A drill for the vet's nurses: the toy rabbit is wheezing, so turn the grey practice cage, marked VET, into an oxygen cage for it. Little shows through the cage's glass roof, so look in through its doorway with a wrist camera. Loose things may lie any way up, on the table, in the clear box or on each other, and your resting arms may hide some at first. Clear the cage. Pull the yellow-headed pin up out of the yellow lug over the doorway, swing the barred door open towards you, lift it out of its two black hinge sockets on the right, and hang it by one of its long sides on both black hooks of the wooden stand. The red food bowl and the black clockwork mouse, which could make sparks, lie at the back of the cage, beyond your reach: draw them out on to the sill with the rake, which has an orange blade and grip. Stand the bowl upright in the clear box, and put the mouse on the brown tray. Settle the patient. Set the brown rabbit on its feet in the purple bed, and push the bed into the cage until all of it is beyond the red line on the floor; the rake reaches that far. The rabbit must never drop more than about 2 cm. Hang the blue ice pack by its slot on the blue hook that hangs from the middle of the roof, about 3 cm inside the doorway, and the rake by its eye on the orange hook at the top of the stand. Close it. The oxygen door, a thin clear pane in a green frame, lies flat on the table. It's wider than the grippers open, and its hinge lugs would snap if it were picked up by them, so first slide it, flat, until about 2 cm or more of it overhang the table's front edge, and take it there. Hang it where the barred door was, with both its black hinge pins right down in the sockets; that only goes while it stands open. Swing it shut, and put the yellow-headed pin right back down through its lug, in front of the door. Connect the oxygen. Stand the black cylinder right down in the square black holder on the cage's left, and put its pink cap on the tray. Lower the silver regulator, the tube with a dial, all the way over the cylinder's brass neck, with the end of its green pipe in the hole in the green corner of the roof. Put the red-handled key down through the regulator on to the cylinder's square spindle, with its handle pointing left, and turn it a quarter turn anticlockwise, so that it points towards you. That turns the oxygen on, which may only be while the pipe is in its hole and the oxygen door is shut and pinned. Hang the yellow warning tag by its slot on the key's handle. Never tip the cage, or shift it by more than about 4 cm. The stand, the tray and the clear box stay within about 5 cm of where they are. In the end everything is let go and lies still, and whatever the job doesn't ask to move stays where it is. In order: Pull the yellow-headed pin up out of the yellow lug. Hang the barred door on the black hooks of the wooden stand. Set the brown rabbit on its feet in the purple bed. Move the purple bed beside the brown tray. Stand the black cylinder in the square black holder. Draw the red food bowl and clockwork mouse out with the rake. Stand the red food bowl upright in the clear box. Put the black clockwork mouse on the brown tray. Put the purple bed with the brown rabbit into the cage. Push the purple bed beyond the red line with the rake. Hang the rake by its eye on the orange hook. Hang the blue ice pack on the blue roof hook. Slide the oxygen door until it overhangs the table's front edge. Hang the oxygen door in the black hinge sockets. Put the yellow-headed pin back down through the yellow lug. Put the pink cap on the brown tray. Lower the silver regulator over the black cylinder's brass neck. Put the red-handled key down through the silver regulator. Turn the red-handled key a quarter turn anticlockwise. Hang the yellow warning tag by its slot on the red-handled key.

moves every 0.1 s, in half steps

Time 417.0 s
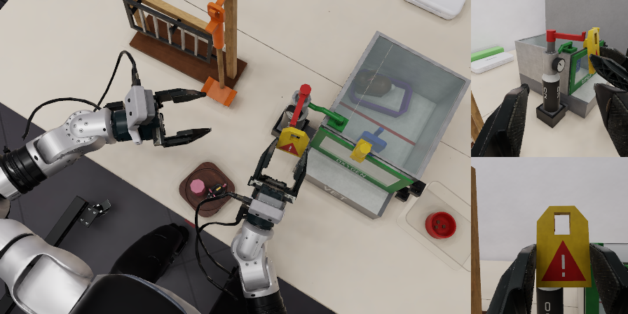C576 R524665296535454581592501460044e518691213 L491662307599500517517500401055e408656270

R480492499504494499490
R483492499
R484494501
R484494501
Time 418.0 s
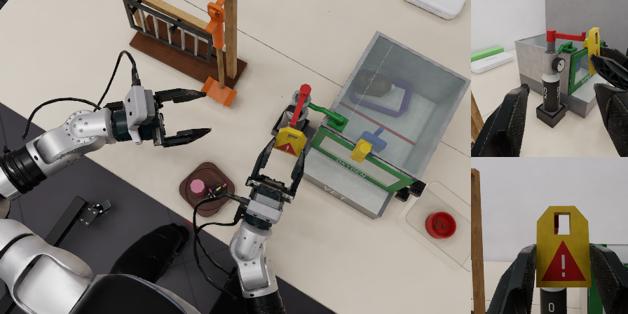C576 R523664296534453581592501462044e517691213 L491662307599500517517500401055e408656270

R477488501
R484492501
R488494500
R490494499
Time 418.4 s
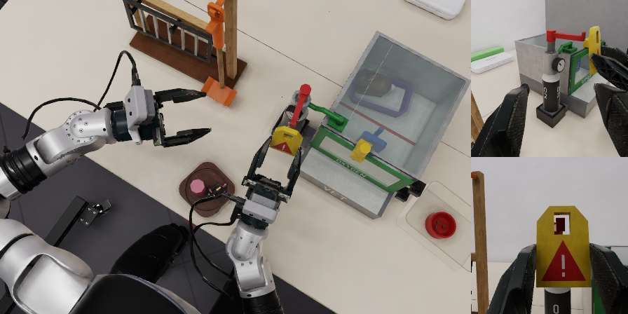C576 R522663296534453581592501462044e517691213 L491662307599500517517500401055e408656270

R490494499
R491496501
R491496501
R491496501
R491496501
R493496500
R493496500
R493498500
R493498500
R493498500
R493498500
R494498499
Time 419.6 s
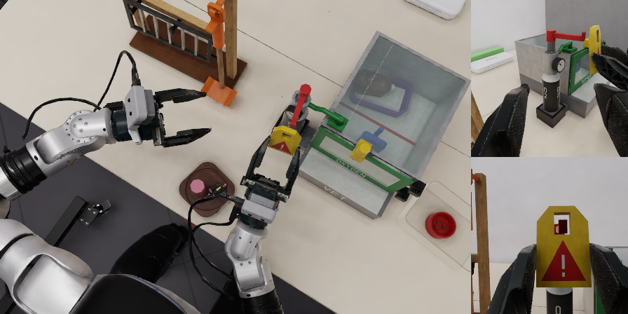C576 R521663296534453581593501462044e517691214 L491662307599500517517500401055e408656270

R496498501
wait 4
R504502502
R508502505
R513504508
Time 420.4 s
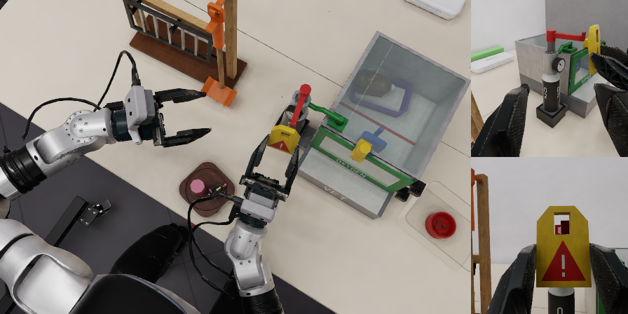C576 R521663297533452581593501463044e517691214 L491662307599500517517500401055e408656270

R515504512
R514504515
R513504516
R511502517
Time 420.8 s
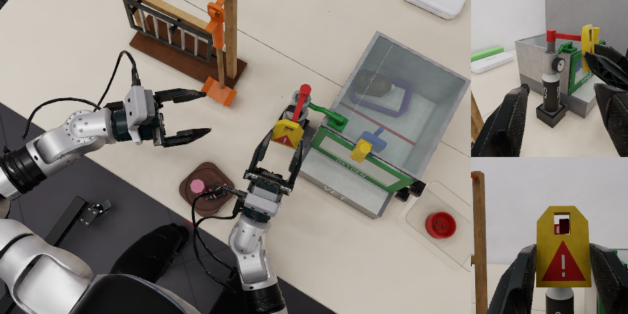C576 R522663299533452581593500463044e518690216 L491662307599500517517500401055e408656270

R511502517
R510502512
R510504512
R512504514
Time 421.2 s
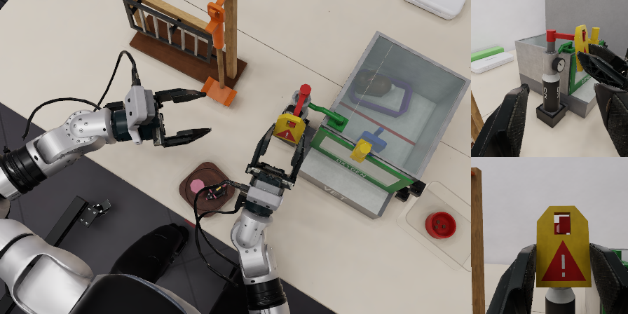C576 R523663301533452581593500463044e518690218 L491662307599500517517500401055e408656270

R510502515
R509508511
R509512506
R507510503
